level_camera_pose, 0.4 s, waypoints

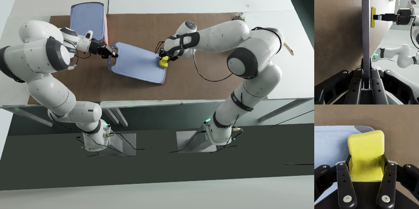R 59 996 722, -37 93 4, 92 37 -11, 51. L -256 905 684, 91 40 -14, 40 -92 -4, 9. Camera 1041, 1 93 36, 100 -1 0
R515749431463593504592537489051 L436726421591540486540408496009

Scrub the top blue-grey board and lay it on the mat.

R515749431463593504592537489011 L436727421590541485540409496000
